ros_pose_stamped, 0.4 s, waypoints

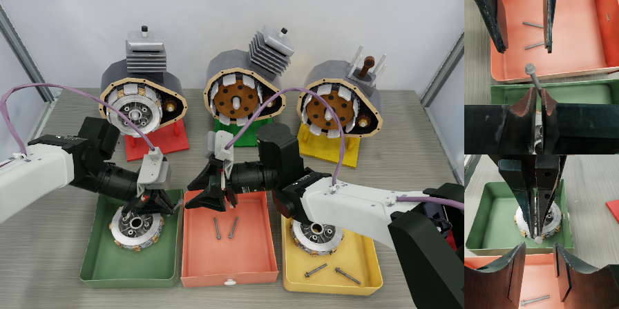R 331 81 145, -3 98 -18, 100 3 0, 31. L 320 132 105, -2 -84 -54, -100 4 -1, 5. Camera 4 0 709, 60 1 -80, 2 -100 0
right_pose: {position: {x: 0.3309, y: 0.0812, z: 0.1449}, orientation: {x: -0.534, y: -0.551, z: -0.446, w: 0.461}}
right_gripper: {position: 0.0309}
left_pose: {position: {x: 0.3195, y: 0.1318, z: 0.1047}, orientation: {x: 0.606, y: -0.634, z: 0.338, w: 0.342}}
left_gripper: {position: 0.0053}

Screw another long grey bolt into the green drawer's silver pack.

right_gripper: {position: 0.0311}
left_pose: {position: {x: 0.3319, y: 0.1271, z: 0.1181}, orientation: {x: 0.609, y: -0.591, z: 0.381, w: 0.367}}
left_gripper: {position: 0.0000}
